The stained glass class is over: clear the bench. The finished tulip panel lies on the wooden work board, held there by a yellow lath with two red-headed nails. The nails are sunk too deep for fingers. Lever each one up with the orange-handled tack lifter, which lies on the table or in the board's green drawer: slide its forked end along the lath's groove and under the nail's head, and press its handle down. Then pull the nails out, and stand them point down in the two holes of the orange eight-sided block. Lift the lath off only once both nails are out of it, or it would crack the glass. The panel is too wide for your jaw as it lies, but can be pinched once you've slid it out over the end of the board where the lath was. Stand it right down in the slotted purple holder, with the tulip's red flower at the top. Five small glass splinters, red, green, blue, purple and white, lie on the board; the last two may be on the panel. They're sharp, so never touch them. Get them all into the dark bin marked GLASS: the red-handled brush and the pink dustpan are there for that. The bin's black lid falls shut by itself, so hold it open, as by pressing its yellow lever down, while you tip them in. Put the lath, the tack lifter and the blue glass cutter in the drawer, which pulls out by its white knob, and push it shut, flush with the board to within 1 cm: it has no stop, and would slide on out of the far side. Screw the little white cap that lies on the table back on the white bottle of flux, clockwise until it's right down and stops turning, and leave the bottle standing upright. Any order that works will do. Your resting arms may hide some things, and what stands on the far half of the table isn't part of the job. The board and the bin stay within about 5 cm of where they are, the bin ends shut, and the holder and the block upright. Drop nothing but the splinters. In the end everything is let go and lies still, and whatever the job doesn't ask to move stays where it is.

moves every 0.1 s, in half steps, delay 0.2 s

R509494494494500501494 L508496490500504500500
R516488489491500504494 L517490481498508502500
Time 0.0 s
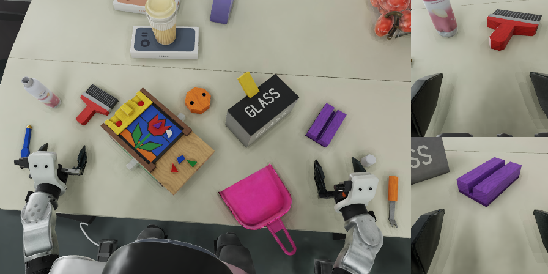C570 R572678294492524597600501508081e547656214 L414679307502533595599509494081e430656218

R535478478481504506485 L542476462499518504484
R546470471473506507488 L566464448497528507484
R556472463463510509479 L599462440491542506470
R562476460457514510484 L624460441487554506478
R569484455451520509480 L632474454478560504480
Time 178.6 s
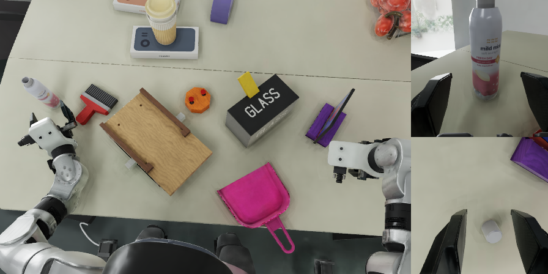C570 R581675294506598521507478597039e565627238 L403670327455499589589497545064e419647249

R559488510476480445500
R550486507481482451500
R542484507484486454500
R534482506492490467500
R524476512498494476500
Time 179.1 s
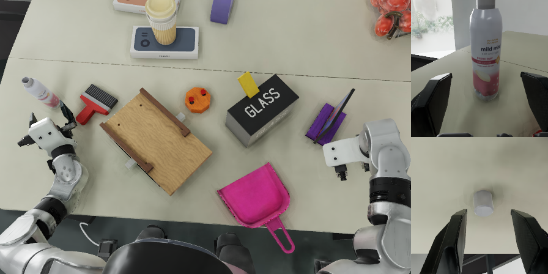C570 R588676295535593507486497599039e562626246 L403670327456499590590498544064e419647249

R519476513501498486500
R515476514504500491500
R510478512507502495500
R512476512507502495500
R512476512507504495500
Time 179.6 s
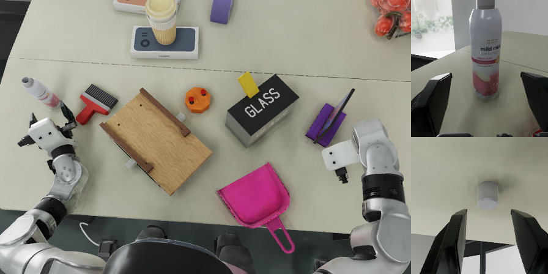C570 R590677295546589505481505598039e561627248 L403670327456499590590498544064e419647249

R514476512507504495500
R512482508506504497500
R505490505
R503494504
R502496502
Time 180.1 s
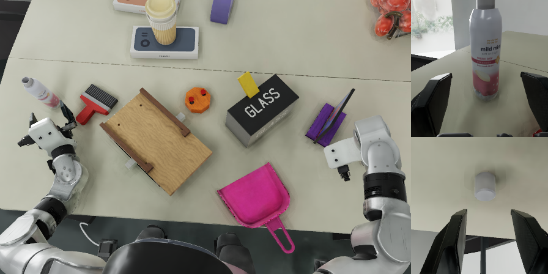C570 R591674296547588506482503598039e561626248 L403670327456499590590498544064e419647249

hold
hold
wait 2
R502508500 L496500511
R504516497 L490500522502500498500
R507530495 L478502536501500496500
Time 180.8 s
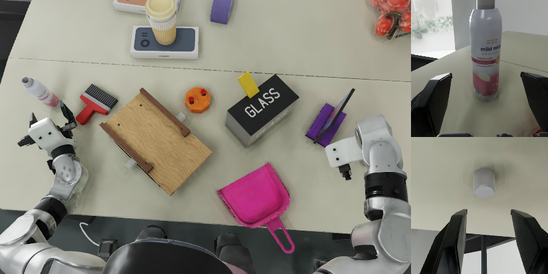C570 R592674296547588507482502598039e561626248 L403669327456499590590498544064e419647250

R507544493498502500500 L472506546501498494500
R507550493 L468504546
R509546492 L467506541
R509538492 L471508530
R505534493 L476508525
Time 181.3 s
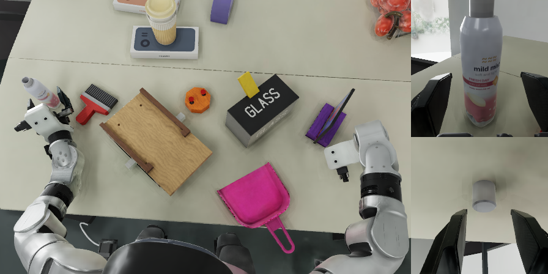C570 R593680297547588508483500599039e560628249 L399668336457497590590494543064e424649256

R503522493 L484506513
R501512494 L491506504
R499506496496498499461 L498506500498500500460
R497506496496498499461 L505504503500502500460
R499506496496498501476 L505502503500502500460
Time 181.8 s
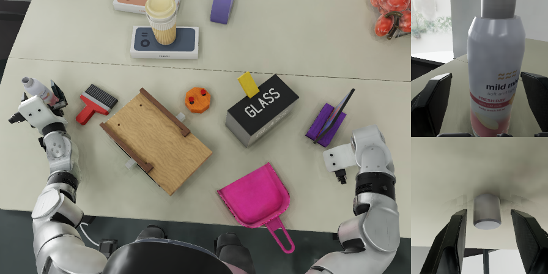C570 R594684296547588507484501599031e559630251 L395669340455498590589495544057e430649262

R498506498498498500477 L505500503500502500465
R498504498498498500477 L505500503500502500465
R498504498 L503500504500500500465
R499490496 L502488502
R499478496 L502478502
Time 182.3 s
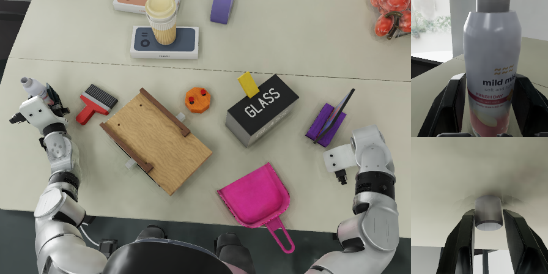C570 R594684296547588507483502599024e559629251 L396670340456498590590495544036e430649262

R492448510504494497490 L520464500499508504490
R483424521509486494490 L535456500501512506490
R462400549522468488490 L562450495501522516490
R442390573531454482490 L584452491502530522490
R424386587535446479490 L603454484501538530490
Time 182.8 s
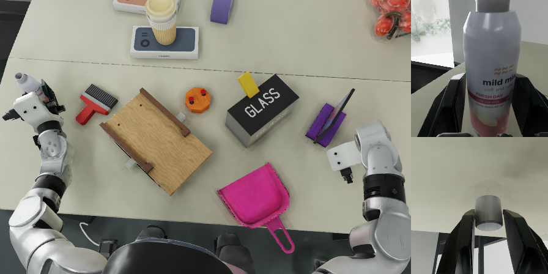C570 R593673298551585514475500597024e562625247 L398662339460496591592500540036e421644257

R419384590537444477490 L612456480504544536490
R412386585537442479490 L618460477505546538490
R405388582537442479490 L619464474507546539490
R395394574535440479490e494492511 L617470473505546540490e485478486
R388396569535440479490e491496518 L615476471505546542490e488480488
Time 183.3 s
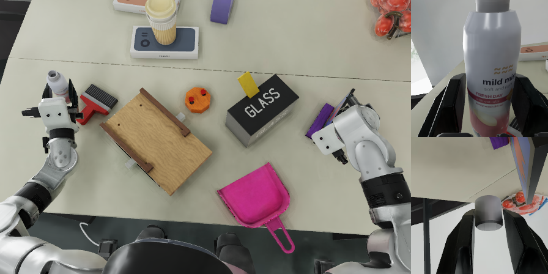C570 R577652314550571550440486579024e564620245 L419654336489489599596523513036e414637253

R379400560535438481490 L613474474505544542490
R375402553535438481490 L613470476509546541490
R369414540533438482490 L611482474507544539490
R363420531531438482490 L609492472505542540490
R361432519527436483490 L595496477504538536490
